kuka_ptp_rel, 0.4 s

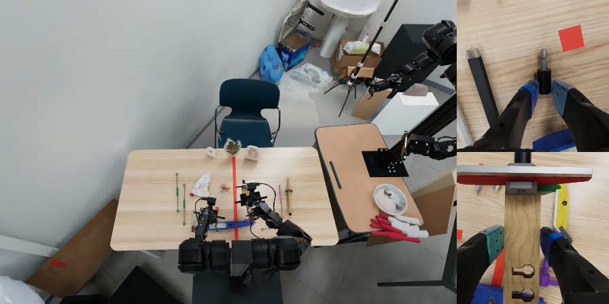R joints 19 30 -48 99 43 -34 -44, 329 -73 123, 60 21 -77, 18 -98 -13, 32. L joints 0 -11 18 83 -10 3 61, 258 117 14, 30 -7 -95, -22 -97 0, 13. Camera -97 46 1329, 49 -3 -87, -4 -100 1

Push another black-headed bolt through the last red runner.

R: GRIP(0.0)
L: PTP_REL {A1 0.36, A2 -0.14, A3 0.08, A4 2.30, A5 0.47, A6 0.42, A7 1.79}
L: GRIP(0.0)
